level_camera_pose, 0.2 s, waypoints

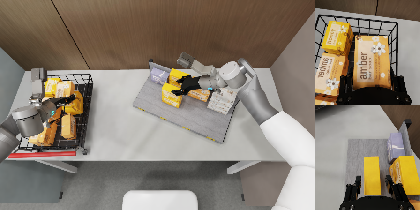R 59 699 443, -64 70 31, 43 -1 90, 49. L -411 690 393, -9 71 69, 99 0 13, 63. Camera 879, -3 89 45, 100 3 0
R515675361436570531543499590049 L397672348491571569599500513063

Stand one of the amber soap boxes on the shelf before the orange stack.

R514675359437571529540498592050 L397672349491571570599500512021
